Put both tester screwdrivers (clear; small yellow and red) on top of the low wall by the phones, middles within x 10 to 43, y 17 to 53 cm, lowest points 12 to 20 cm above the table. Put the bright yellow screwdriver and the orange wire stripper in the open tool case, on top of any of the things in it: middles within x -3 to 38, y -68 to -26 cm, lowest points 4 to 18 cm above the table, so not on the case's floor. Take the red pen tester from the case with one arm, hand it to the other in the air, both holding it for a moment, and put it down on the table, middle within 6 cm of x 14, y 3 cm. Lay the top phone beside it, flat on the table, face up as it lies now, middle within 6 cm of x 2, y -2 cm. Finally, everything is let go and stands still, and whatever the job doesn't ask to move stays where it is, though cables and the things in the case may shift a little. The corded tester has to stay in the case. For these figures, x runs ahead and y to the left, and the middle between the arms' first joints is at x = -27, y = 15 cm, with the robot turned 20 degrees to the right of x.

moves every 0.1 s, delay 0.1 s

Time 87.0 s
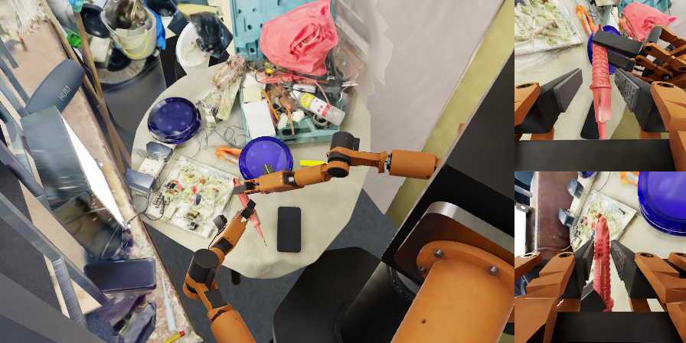C559 R484780403430569521572564529024e619711380 L490779390530551581560424525047e509711264

L500501502
L501501502
L501501502
L501501502
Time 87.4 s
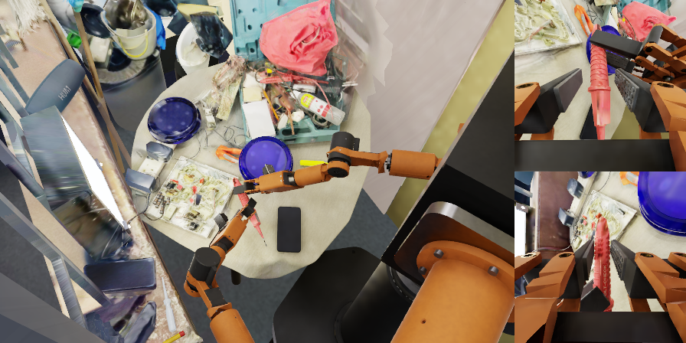C559 R484780403430569521572564529024e619711380 L490780391530551581561425525047e507711264

L500501502
L500501502e495500497
L501501502e495500497
L502501503
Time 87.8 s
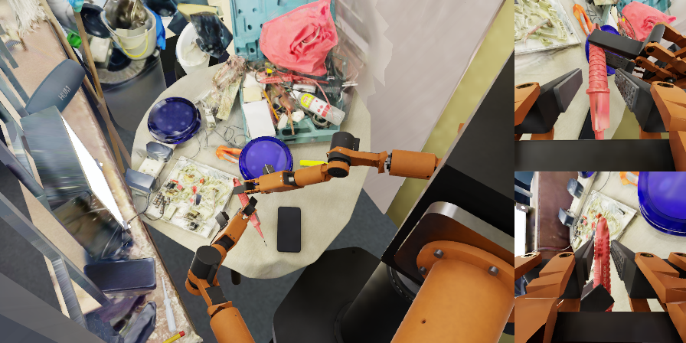C559 R484780403430569521572564529024e619711380 L491780392530551581561424525047e507711265

hold
L500500501500499500463
L500500500500499500463
L500500500500500500473
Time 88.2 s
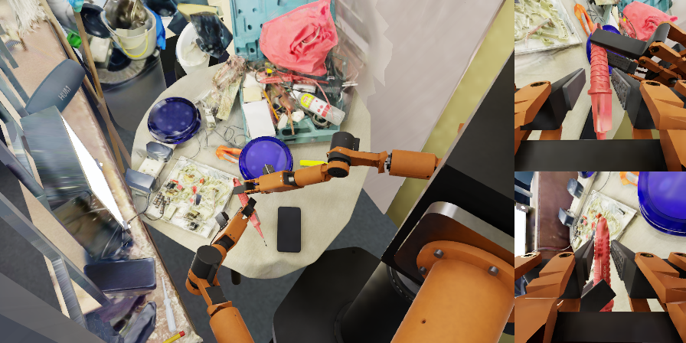C559 R484780403431569521572563529024e619711380 L491780392530551581560425526034e506711265

L500500500500500500481
L500500500500500500481
L500500500500500500481
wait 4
R500500500500500500518
R500500500500500500518
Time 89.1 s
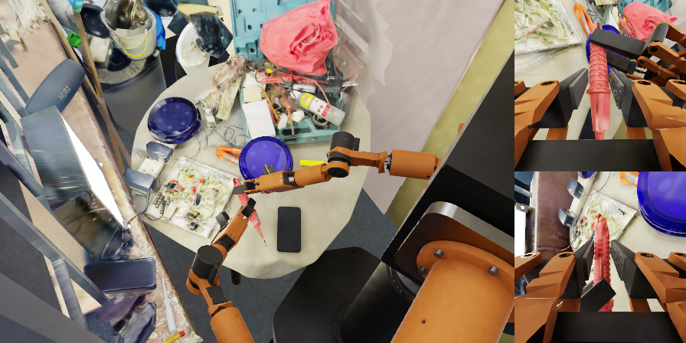C559 R484780403431569521572563529025e619711380 L491780392530551581560424526030e506711265

R500500499500500500515
hold
hold
hold
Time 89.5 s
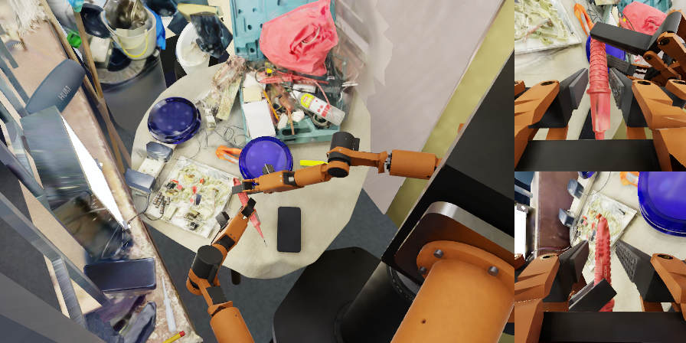C559 R484780403430569521572564529040e620711380 L491780392530551581560424526030e506711265

hold
R509492498
R517483495500500501500
R523480492
R525479492
R508474498503493495516e502503515
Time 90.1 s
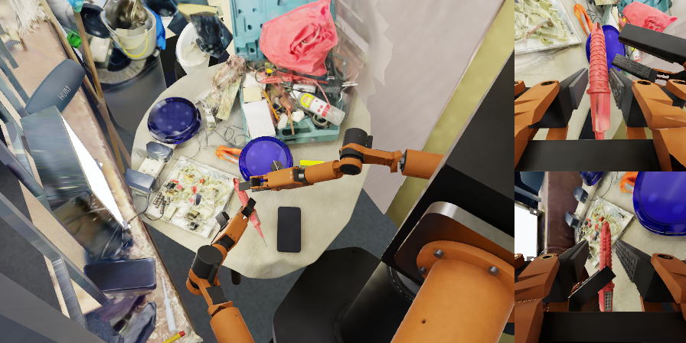C559 R491772401429567522570565529040e625711379 L491780392530551581560424526030e506711265

R489469504507487490516e475504532
R468463512509486491512
R458467514508486491500
R473480509505492495500
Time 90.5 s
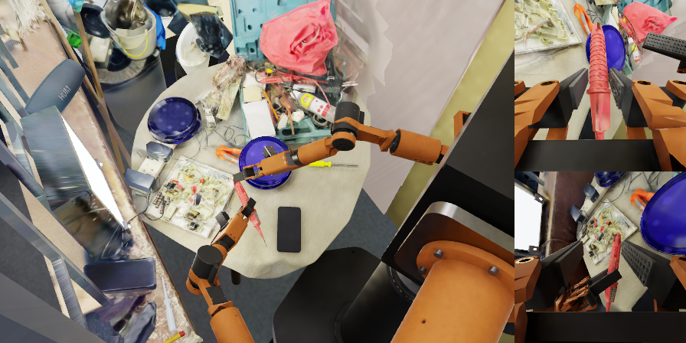C559 R485759403435574516571552547055e617711387 L491780392530551581560424526030e506711265

R491492503
hold
hold
hold
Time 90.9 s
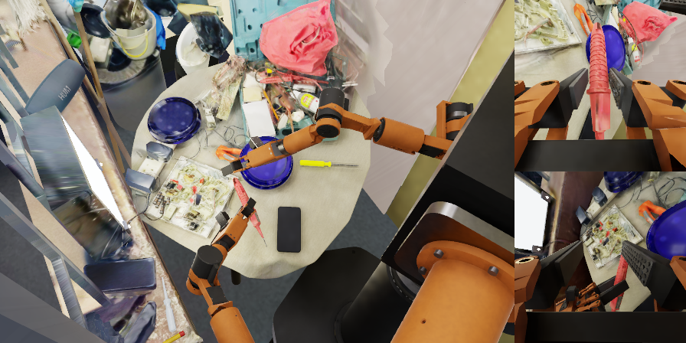C559 R480755405436575516570549552055e609710392 L491780392530551581560424526030e507711265

L499505499497501506490
L499510499495502513490
L499512498494503515490
L500512498494503515490
L500512499495502515490
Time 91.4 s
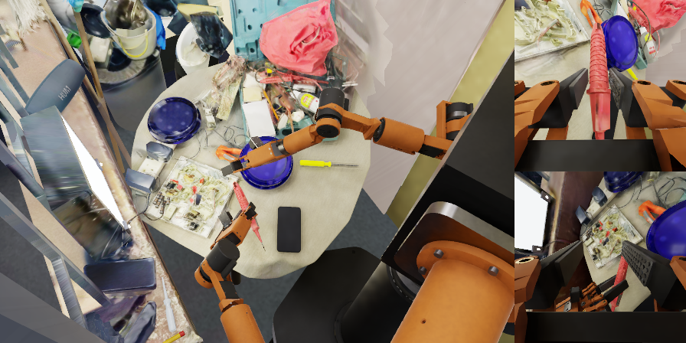C559 R480755405436575516570549552055e609710392 L490785391522562575573439529030e510712264

L500512499495502515490
L500511499494502515490e513502501
L500511499494502515490e512501501
L499511499495503516490
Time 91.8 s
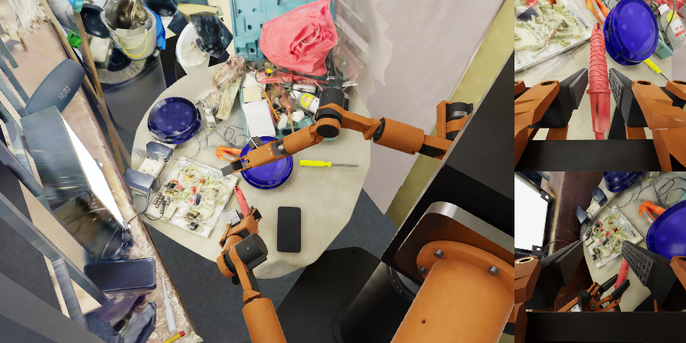C559 R480755405436576516570549552055e609710392 L490790391509572569586459531030e517712266

L500511499495502516490
L500511499495502515490
L501511499495502515490e515500504
L501511500496502515490e512500503
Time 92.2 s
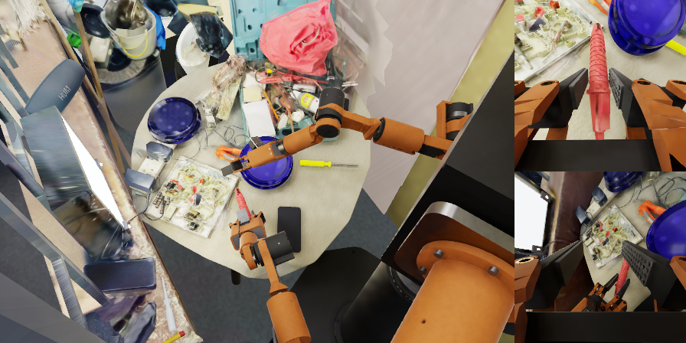C559 R480755405436576516570549552055e609710392 L489795390494577564594483530030e526712268

L500510500496503515490
L501511499497503508490
L501510499499502502490
L499507499e482502495
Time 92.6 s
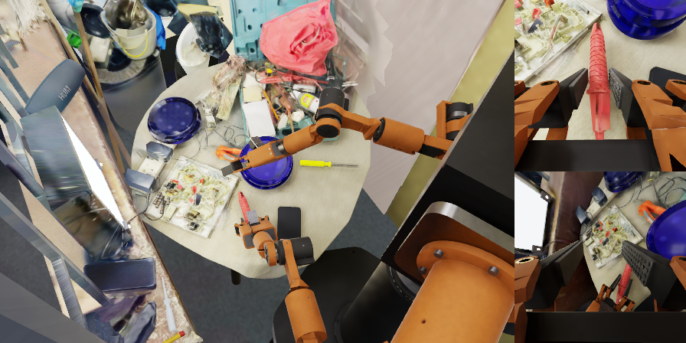C559 R480755405436576516570549552055e609710392 L491800390484578560596499527030e530712270

L499504500e481502494
L498502500500501501514
L499501501500501500514
L500500500500500500512
